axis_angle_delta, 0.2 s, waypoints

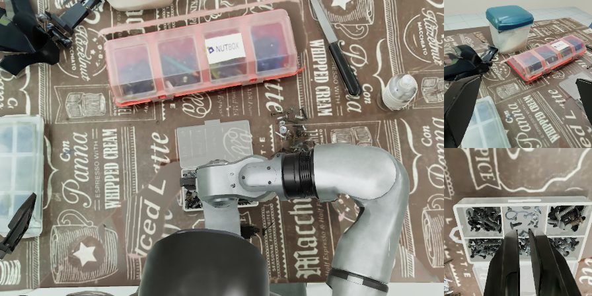R 182 6 41, -1 -1 -100, -12 99 -1, 8. L 153 282 228, 90 -36 -26, -36 -93 4, 82. Camera 112 -1 923, 16 1 -99, 8 -100 0

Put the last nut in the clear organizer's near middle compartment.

right position: 0.0 0.2 -0.6; rotation: 0.75 -0.50 0.43 0.7; gripper: 0.0
left position: 0.0 0.0 0.0
